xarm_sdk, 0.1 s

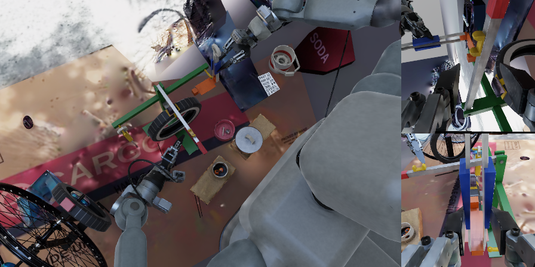R 431 -215 407, 23 85 -47, 97 -26 0, 26. L 360 52 353, 20 -94 -27, 2 28 -96, 43. Camera 152 191 1365, 17 -19 -97, -75 -66 0
right.set_servo_cartesian([431.1, -214.9, 406.8, -179.5, -62.1, 74.5])
right.set_gripper_position(219)
left.set_servo_cartesian([360.2, 51.6, 353.0, -105.7, 4.0, -169.2])
left.set_gripper_position(362)

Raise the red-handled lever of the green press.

right.set_servo_cartesian([431.4, -215.0, 407.1, -179.5, -62.1, 74.6])
right.set_gripper_position(114)
left.set_servo_cartesian([327.1, 54.7, 340.4, -104.7, 7.4, -174.6])
left.set_gripper_position(365)
